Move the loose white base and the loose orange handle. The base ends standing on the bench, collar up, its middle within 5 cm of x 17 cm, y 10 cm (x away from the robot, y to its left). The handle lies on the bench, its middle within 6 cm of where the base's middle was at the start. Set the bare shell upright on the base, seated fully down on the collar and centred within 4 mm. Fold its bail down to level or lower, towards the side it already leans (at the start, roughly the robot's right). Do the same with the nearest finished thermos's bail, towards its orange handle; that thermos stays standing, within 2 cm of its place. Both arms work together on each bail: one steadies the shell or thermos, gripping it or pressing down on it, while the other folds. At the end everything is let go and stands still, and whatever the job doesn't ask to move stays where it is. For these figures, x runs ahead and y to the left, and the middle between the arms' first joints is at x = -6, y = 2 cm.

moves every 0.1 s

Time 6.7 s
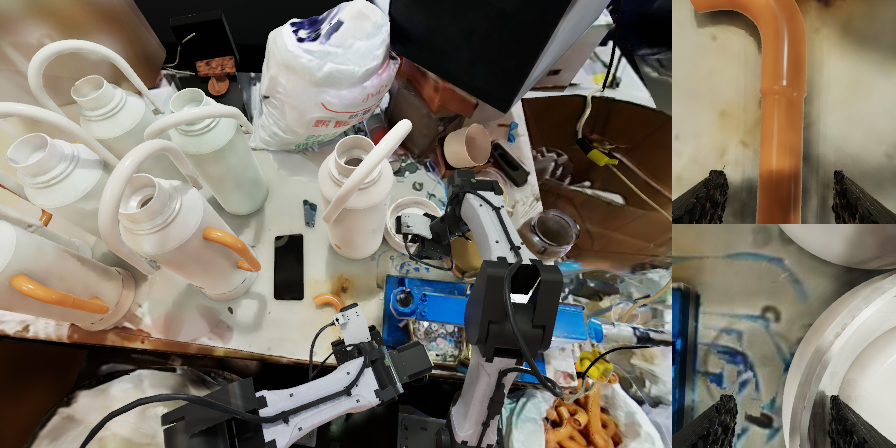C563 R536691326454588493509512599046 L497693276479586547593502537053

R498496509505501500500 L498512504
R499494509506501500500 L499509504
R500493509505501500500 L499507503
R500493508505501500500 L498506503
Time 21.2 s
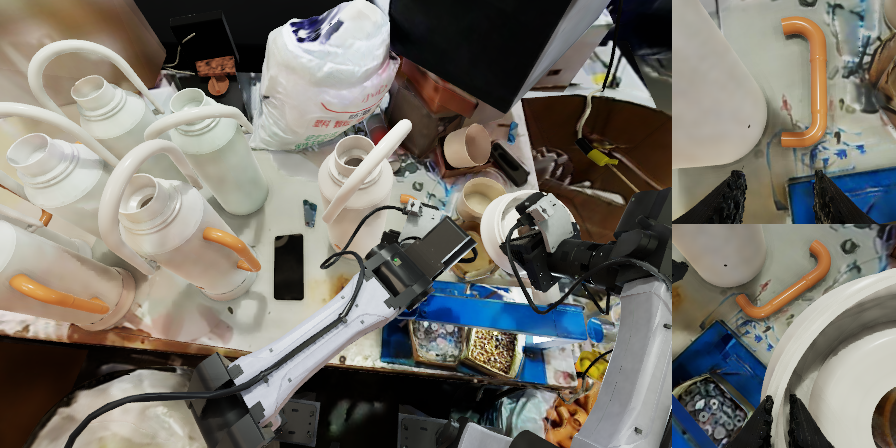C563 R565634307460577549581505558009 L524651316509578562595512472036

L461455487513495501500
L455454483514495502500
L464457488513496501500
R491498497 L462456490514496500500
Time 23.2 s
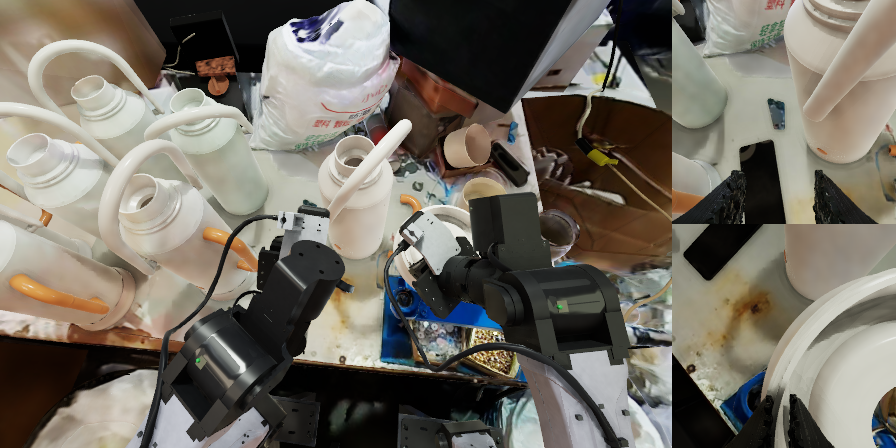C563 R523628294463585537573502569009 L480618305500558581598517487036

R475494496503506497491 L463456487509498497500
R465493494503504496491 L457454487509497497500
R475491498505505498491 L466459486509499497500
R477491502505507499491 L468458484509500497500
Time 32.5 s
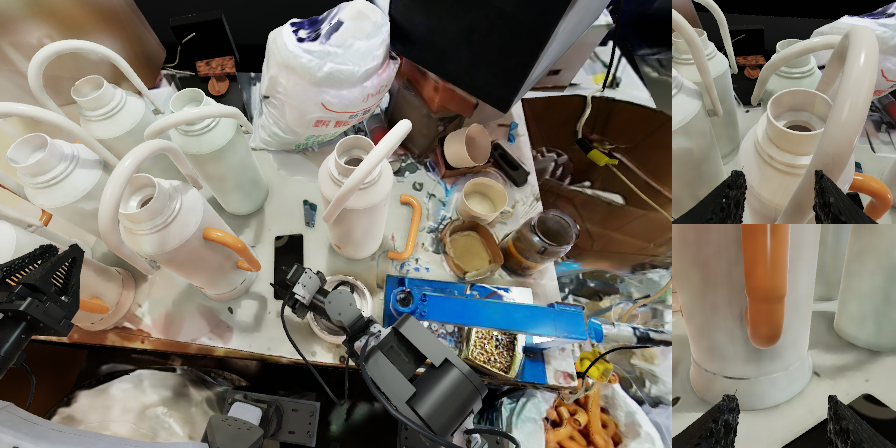C563 R455671306415507552552498585044 L409589292506528596600498495036

R497482492503495507500
R497487493501496506500
R498490494501497504500
R499494496501498503500
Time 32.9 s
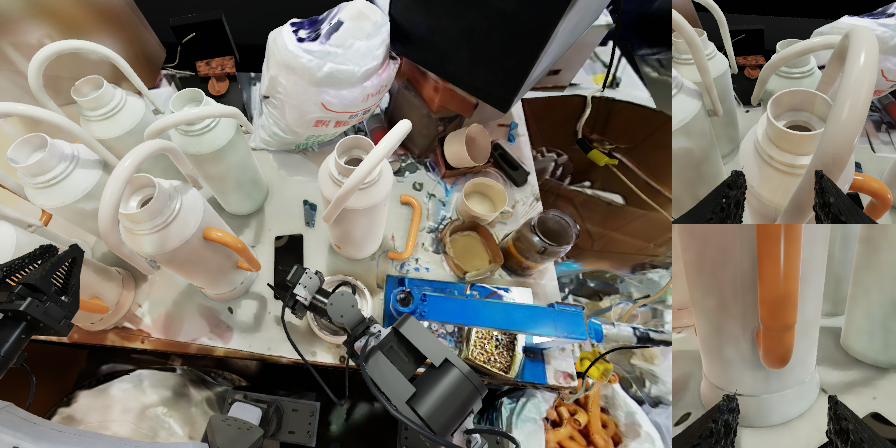C563 R454668305413503550550499587044 L409589292506528596600498495036

R500497497
R500498499
hold
hold
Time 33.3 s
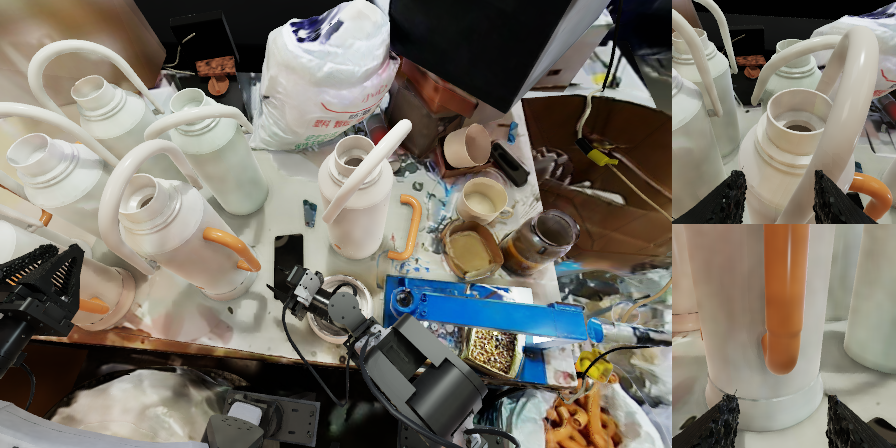C563 R454667304412501548548499588044 L409589292506528596600498495036

hold
R491501505 L500500500500500500492
R483500509 L500501500500500500492
R478500513 L500500500500500500484
R481503511 L500500500500500500484
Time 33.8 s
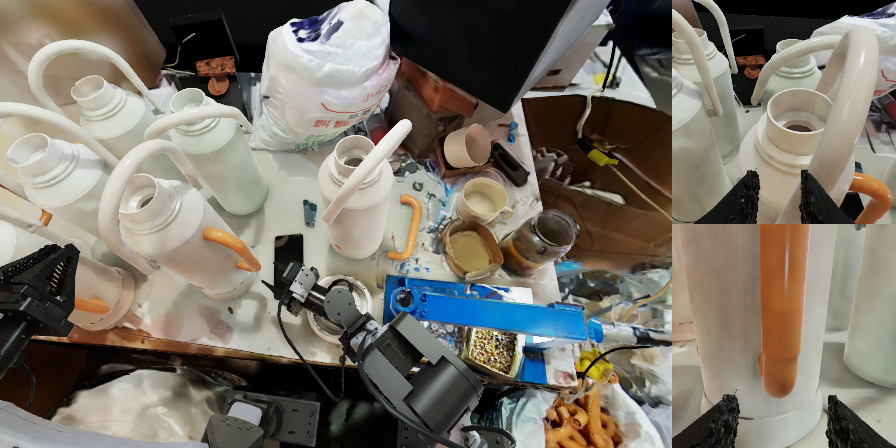C563 R451664306412498548548498588044 L409589292506528596600498495019

R482508509497502497500 L500500500500500500486
R484511509496502496500 L500500500500500500490
R484510511497503497500 L500500500500500500492
R486511511497503497500
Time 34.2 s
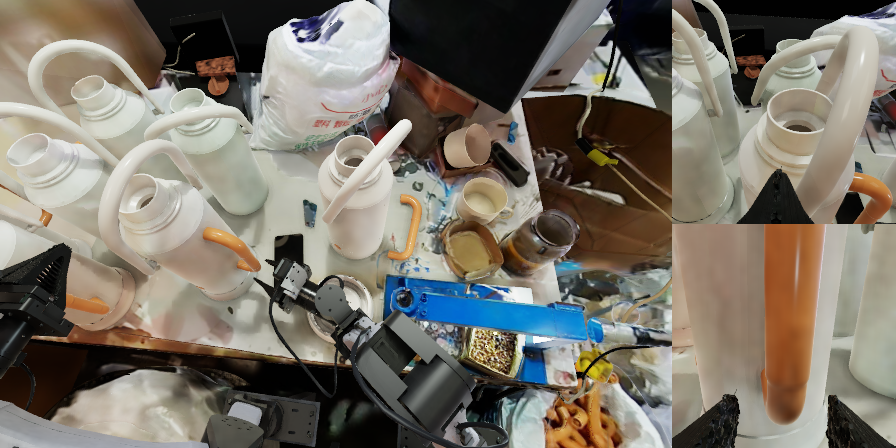C563 R447664308412497547547498588044 L409589292506528596600498495000

R487512510497503496500
R487511509497503496500
R487509509497503497500
R488509508497503497500
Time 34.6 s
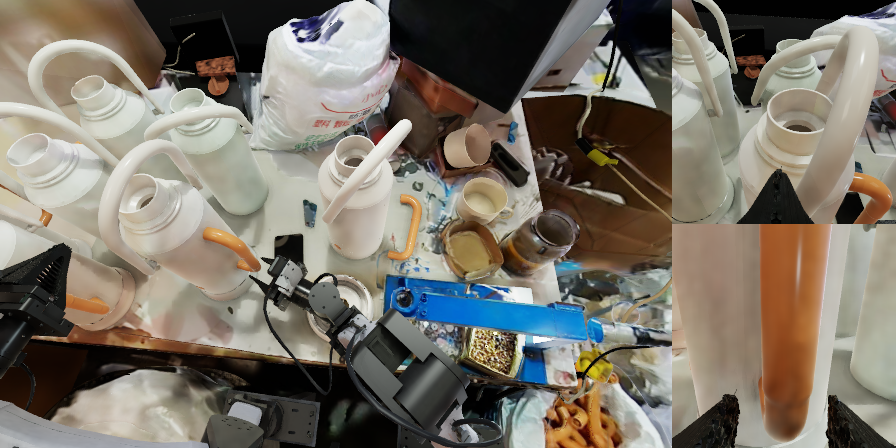C563 R445664309412498548548498588044 L409589292506528596600498495000

R491511507497503497500
R493510506497502497500
R494510506497502497500
R494509506497502497500
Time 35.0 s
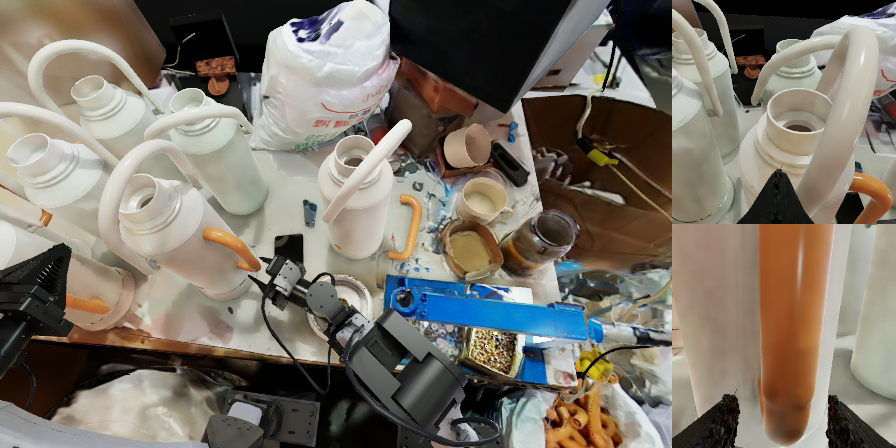C563 R444665309412498548548499588044 L409589292506528596600498495000

R494509506498502497500
R495509505498502497500
R496508504498502498500
R498506502
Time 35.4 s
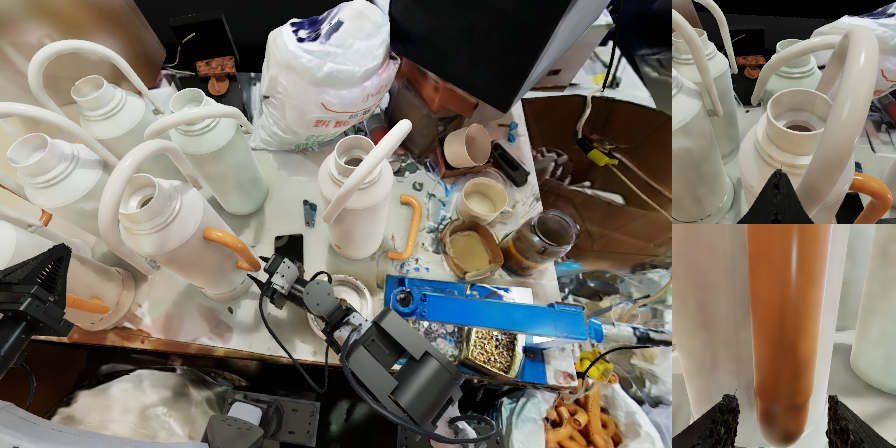C563 R443666310413500549549499587044 L409589292506528596600498495000

R499503501
hold
hold
hold
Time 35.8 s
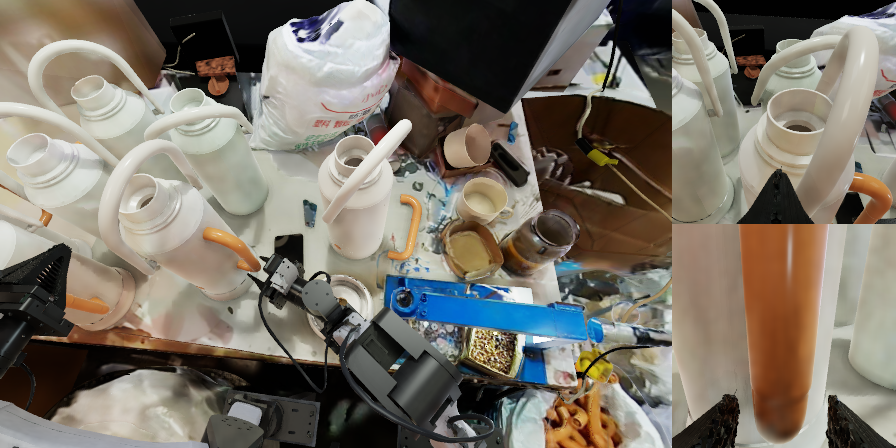C563 R443667311413502550550500587044 L409589292506528596600498495000

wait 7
R499498500500500500494
R499498500500500500494
R500498500500500500488
R500500500500500500488
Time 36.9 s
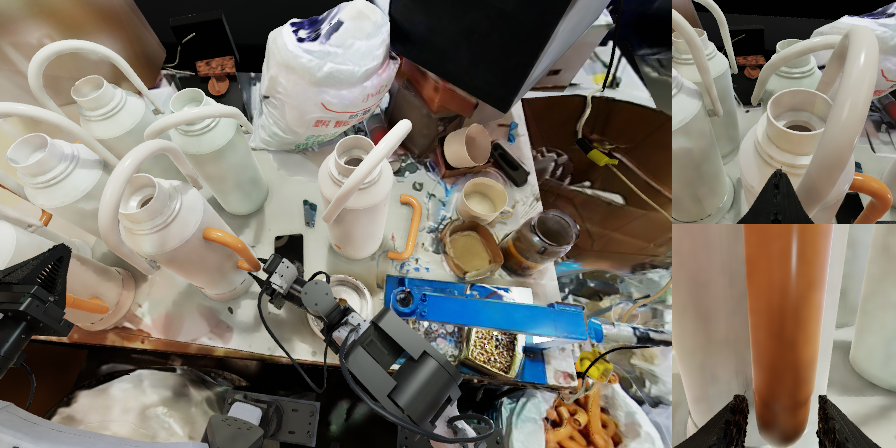C563 R443667311413502550550500587035 L409589292506528596600498495000

R501500500500500500488
R501500500500500500488
R501500500500500500488
R501500501500500500488
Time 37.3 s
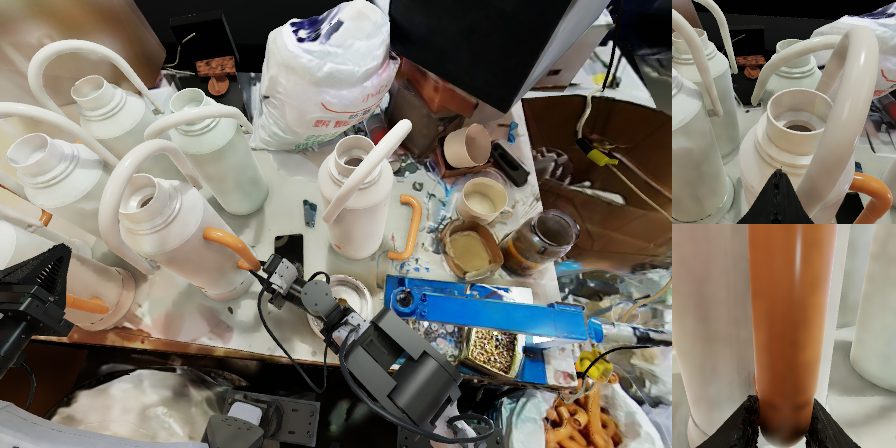C563 R443667311413502550550500587024 L409589292506528596600498495000

R501500501500500500494
R501500501500500500494
R501500501500500500494 L503502514
R501500500500500500504 L506503529
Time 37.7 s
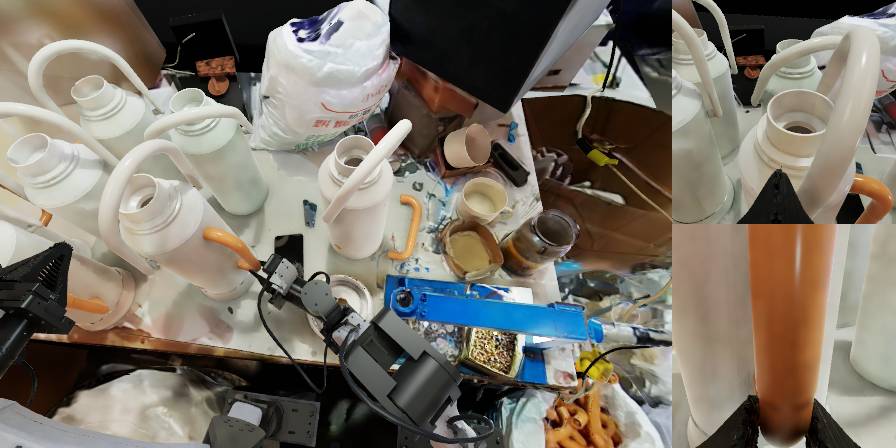C563 R443667311413502550550500587024 L409589293506528596600498495000

L508504541
L499500531501497501500
L489501527501494501500
L486504526501494501500
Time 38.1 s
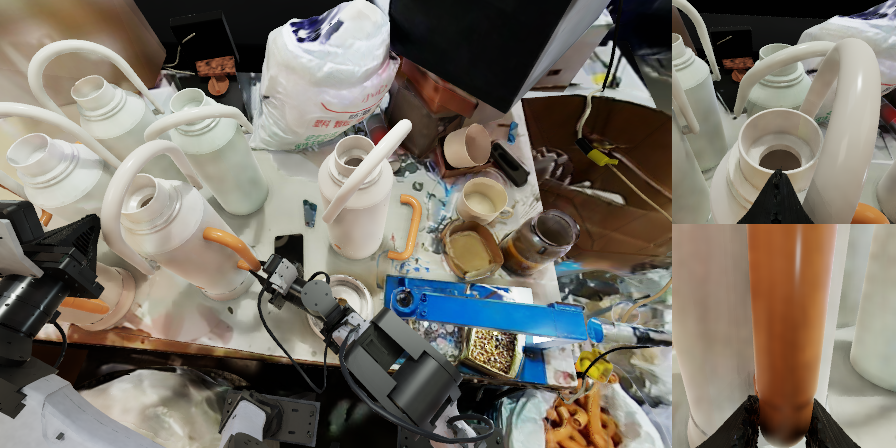C563 R443667311413502550550500587024 L414591304509529595600497491000

L496506520500495501500
L504505510500496501500
L511504499499493502500
L520504494498492502500
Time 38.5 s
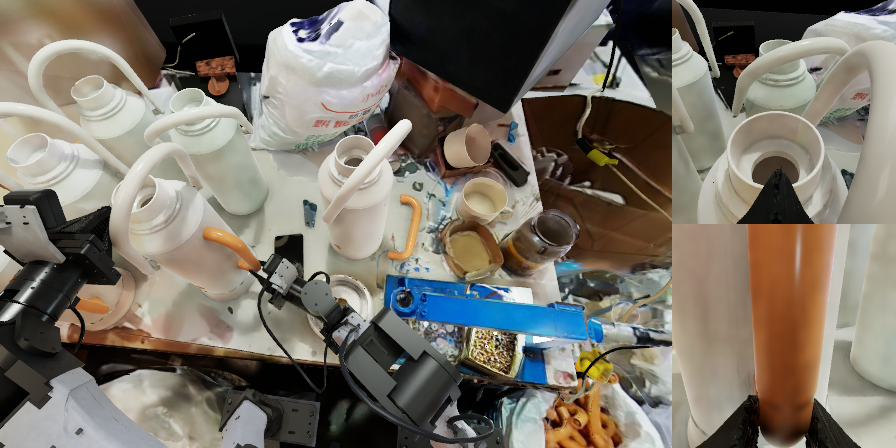C563 R443667311413502550550500587024 L417593307507530595600497494000

L529508491495490501500
L531512490494487501500
L521514492494487499500
L516522492492485498500
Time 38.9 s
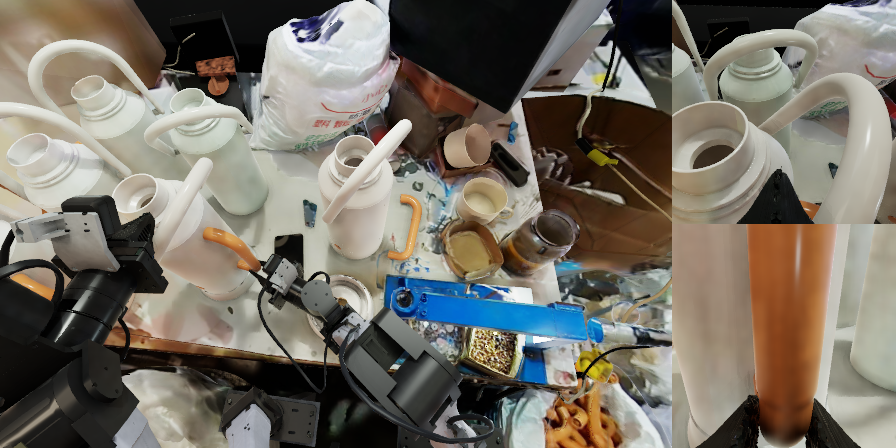C563 R443667311413502550550500587024 L432594304502532595600501498000

L514528493490482497500
L510529496490484497500
L508532493490482497500
L504535493490478498500
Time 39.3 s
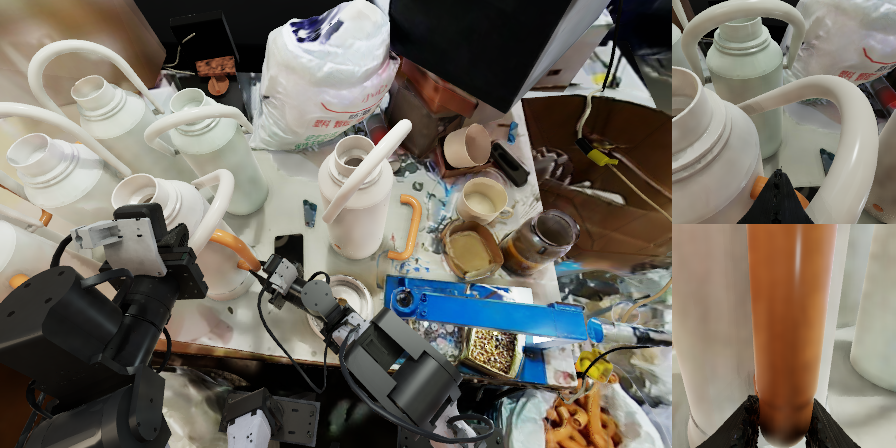C563 R443667311413502550550500587024 L440599303497538593600500503000

L503533494491481498500
L499535494492479499500
L494537494492476500500
L496533496493480501500
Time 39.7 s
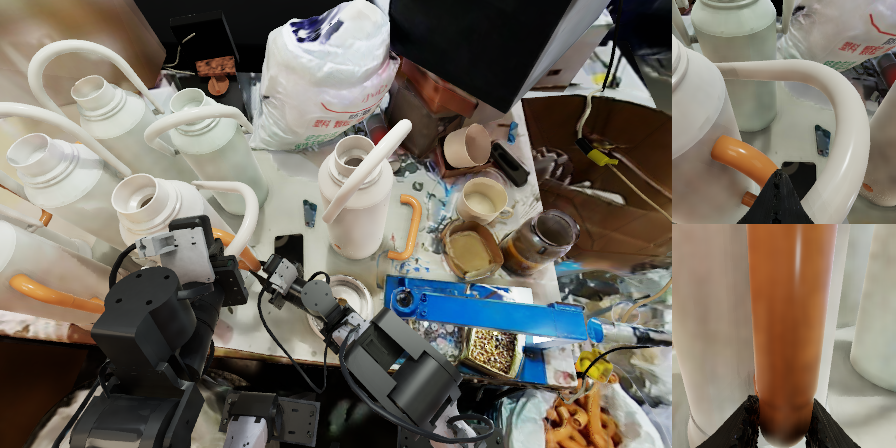C563 R443667311413502550550500587024 L450610301491547588599499511000

L494534496494479501500
L490535496495477501500
L493534497495481501500
L490531497495482501500
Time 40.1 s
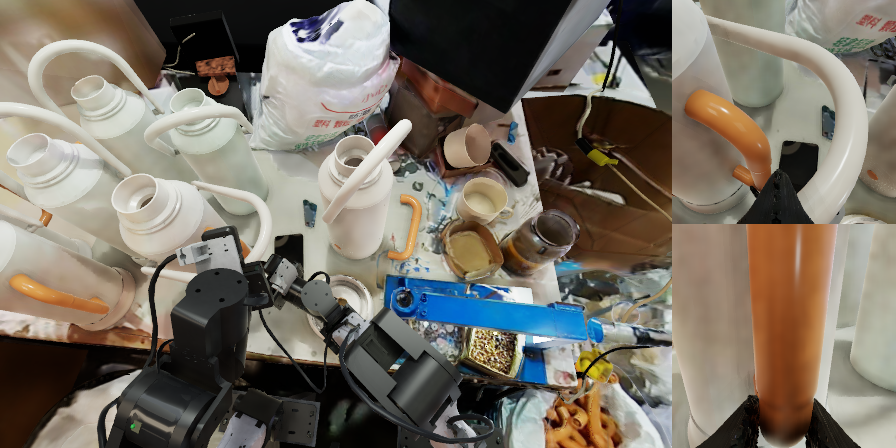C563 R443667311413502550550500587024 L453620300482552584598499522000

L487526498497483501500
L489526498497485502500
L492523498496488502500
L491519499497490503500
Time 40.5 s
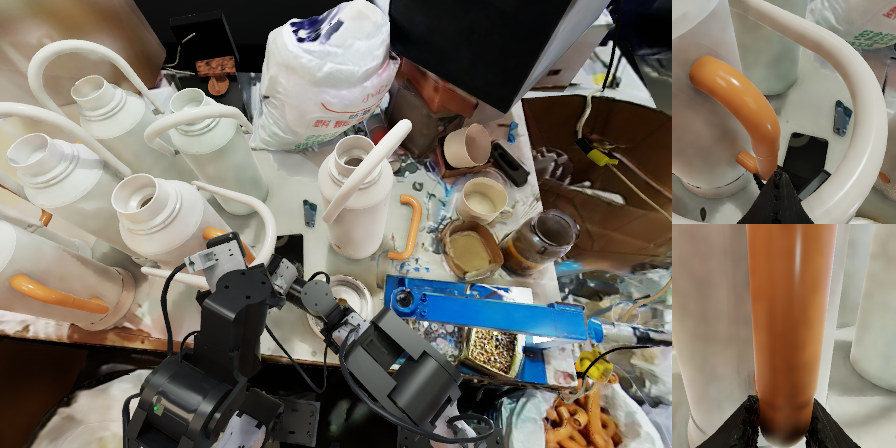C563 R443667311413502550550500587024 L452626300475554581595497531000

L491517499497491503500
L491518499497492504500
L493515499497493504500
L493515500497493504500
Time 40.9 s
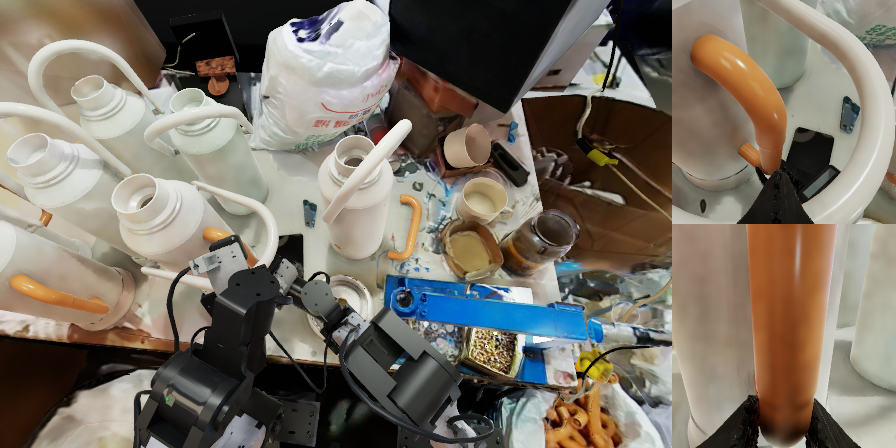C563 R443667311413502550550500587024 L452629299472555579594497535000

L493515500497494504500
L493515500497494504500
L493511500498495504500
L493507500498495504500
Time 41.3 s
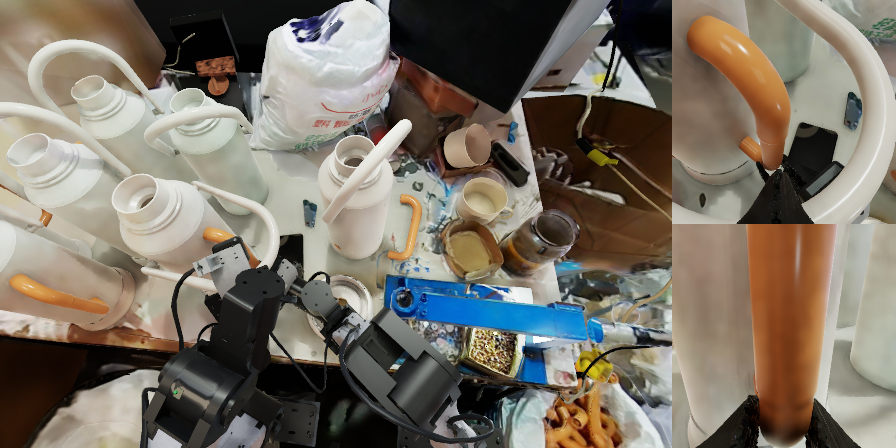C563 R443667311413501550550500587024 L452632299471557577593497537000

L494506500499496504500
L494505500499496505500
L494505500498496505500
L494504500499497504500
